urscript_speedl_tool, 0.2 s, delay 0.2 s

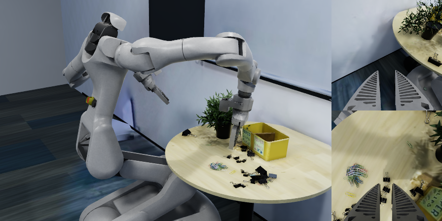R 302 750 1608, -13 99 6, 42 0 91, 31. L 4 707 2103, 65 76 3, 5 0 -100, 40. Base. Camera 819, 0 34 94, 100 0 0

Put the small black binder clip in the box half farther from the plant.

speedl(in_tool([0.013, 0.022, 0.096, -0.05, 0.02, 0.07]), a=5) # right
rq_move(186) # right
speedl(in_tool([0.000, 0.000, 0.000, 0.00, 0.00, 0.00]), a=5) # left
rq_move(169) # left
set_base([0.000, 0.000, 0.00])
